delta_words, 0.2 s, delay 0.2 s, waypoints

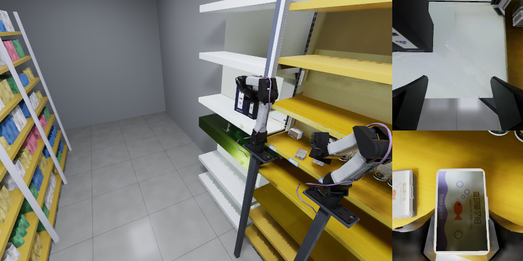R 721 655 849, 63 46 62, 70 0 -71, 52. L 450 499 1314, 75 55 36, 45 -4 -89, 87. Camera 719, 0 49 87, 100 0 0

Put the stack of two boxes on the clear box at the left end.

R left 13 up 3 away 20 tipnear 1 ccw 5 close 14 L right 0
